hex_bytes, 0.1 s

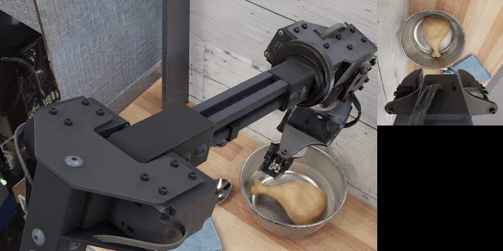R 96 496 399, -22 97 11, -43 1 -90, 51. Camera 611, 0 76 65, 100 0 0

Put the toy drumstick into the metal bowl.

done
